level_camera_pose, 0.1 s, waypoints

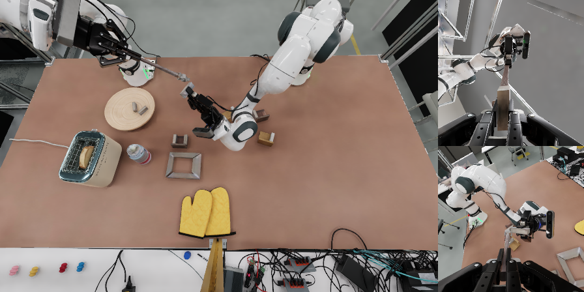R -254 388 434, 77 64 8, -18 34 -92, 8. L -121 526 416, -58 -74 34, 64 -67 -38, 18. Camera 931, -1 94 35, 100 1 0
R436597358577564508482534408008 L470631354442426534564433462018

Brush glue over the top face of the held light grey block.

R437598355577563508482534408000 L469631355442426535564433462000
